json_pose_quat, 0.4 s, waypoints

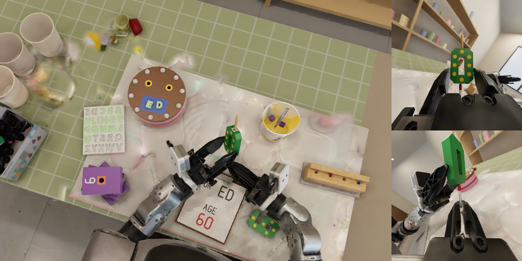R 239 -22 71, 39 92 -3, 75 -33 -58, 4. L 268 0 118, 78 -57 26, -62 -63 48, 42. Camera 78 9 924, 24 8 -97, 31 -95 0
{"right": {"position": [0.239, -0.022, 0.071], "rotation": [0.543, -0.690, -0.198, -0.435], "gripper": 0.004}, "left": {"position": [0.268, 0.000, 0.118], "rotation": [0.431, 0.607, -0.034, 0.667], "gripper": 0.042}}

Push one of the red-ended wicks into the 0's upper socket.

{"right": {"position": [0.244, -0.021, 0.079], "rotation": [0.542, -0.689, -0.201, -0.436], "gripper": 0.000}, "left": {"position": [0.267, 0.000, 0.118], "gripper": 0.000}}
